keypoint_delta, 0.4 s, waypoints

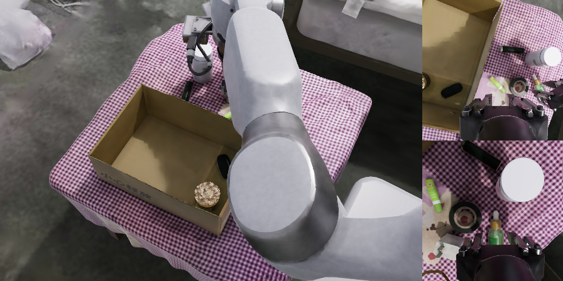R 73 857 716, 0 100 0, -34 0 94, 47. L 39 738 555, -3 98 20, 14 -20 97, 26. Camera 869, 0 86 51, 100 0 0

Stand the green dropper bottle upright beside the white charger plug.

R501500501497500504501500496 L485486451538503487490500497
